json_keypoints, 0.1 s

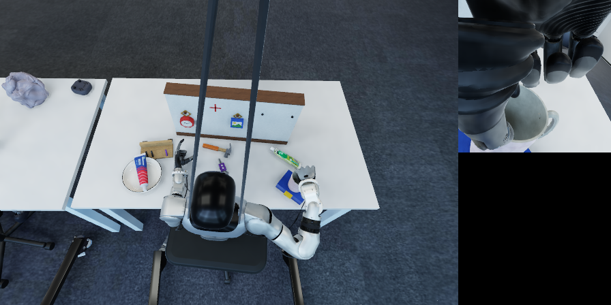R 194 -331 166, 1 4 -100, 99 16 1, 34, tips -39 70 131, -38 117 130, -32 75 77, -47 78 73, -57 81 60. L 345 167 73, 65 -73 20, 72 68 11, 85, tips 4 49 135, 0 152 125, 14 81 76, 29 84 75, 42 84 66. Camera -196 -47 1057, 48 3 -88, 9 -100 2
{"right": {"points": [193.3, -336.1, 286.1, 167.2, -335.5, 165.9, 220.6, -326.8, 166.5], "thumb": [-38.9, 69.8, 131.0], "index": [-37.6, 117.3, 129.6], "middle": [-32.4, 75.1, 77.3], "ring": [-47.2, 78.0, 73.1], "little": [-57.0, 80.8, 59.9]}, "left": {"points": [266.1, 254.1, 48.6, 382.6, 202.4, 79.1, 306.6, 130.9, 67.1], "thumb": [4.0, 48.8, 135.4], "index": [0.0, 152.2, 125.2], "middle": [13.9, 81.5, 76.4], "ring": [29.1, 83.9, 74.8], "little": [42.4, 84.5, 66.2]}}

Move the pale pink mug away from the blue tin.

{"right": {"points": [189.5, -341.7, 283.7, 163.5, -345.8, 163.8, 214.9, -337.8, 163.6], "thumb": [-38.8, 69.8, 131.1]}}
